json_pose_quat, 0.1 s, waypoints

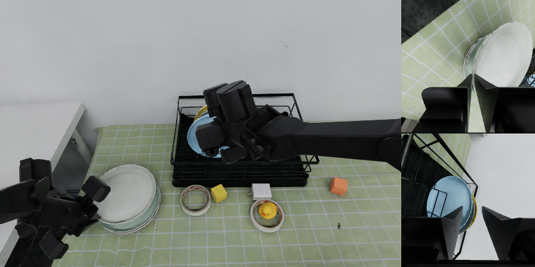R 475 11 216, 79 31 -52, 48 22 85, 36. L 293 335 71, 28 -24 -93, 70 -61 37, 3. Camera 27 56 663, 67 -1 -74, -6 -100 -4
{"right": {"position": [0.475, 0.011, 0.216], "rotation": [0.281, 0.483, 0.727, 0.399], "gripper": 0.036}, "left": {"position": [0.293, 0.335, 0.071], "rotation": [0.169, 0.894, 0.408, 0.081], "gripper": 0.003}}

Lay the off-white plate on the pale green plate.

{"right": {"position": [0.490, 0.016, 0.206], "rotation": [0.284, 0.481, 0.728, 0.398]}, "left": {"position": [0.292, 0.336, 0.064], "rotation": [0.168, 0.895, 0.406, 0.080], "gripper": 0.000}}
